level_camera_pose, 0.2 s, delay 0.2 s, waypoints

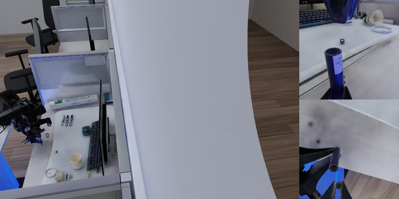R -736 1156 1144, -1 100 0, 50 0 -86, 7. L -743 1236 1159, 81 8 -58, -58 -2 -82, 11. Camera 1305, 0 60 80, 100 0 0
R316789536499600500550500414007 L314809540581508442442498418011

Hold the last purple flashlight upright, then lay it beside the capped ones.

R316790538499600498551499414000 L314809540581508442442498418000
